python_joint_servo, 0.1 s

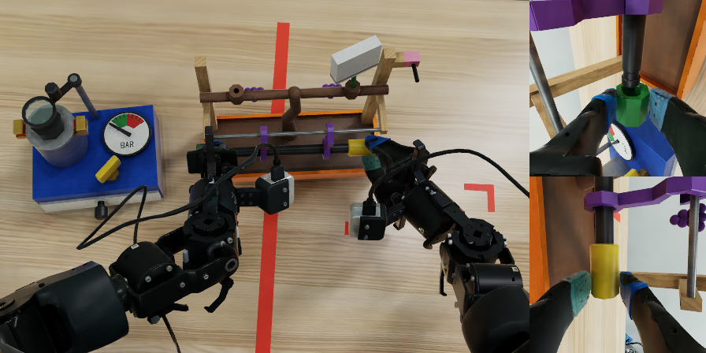R joints 27 25 -50 31 -38 -24 35, 390 -137 80, 76 58 -31, 36 3 93, 22. L joints -27 -17 69 72 25 -2 55, 367 70 83, 78 9 -62, -62 -6 -78, 26. Camera 54 -15 910, 33 2 -94, 6 -100 0
right.servo_j([0.469, 0.443, -0.868, 0.549, -0.660, -0.414, 0.614])
right.gripper.move(0.022)
left.servo_j([-0.475, -0.300, 1.199, 1.258, 0.432, -0.028, 0.954])
left.gripper.move(0.026)

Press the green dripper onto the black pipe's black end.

right.gripper.move(0.000)
left.servo_j([-0.488, -0.288, 1.196, 1.259, 0.429, -0.054, 0.966])
left.gripper.move(0.000)
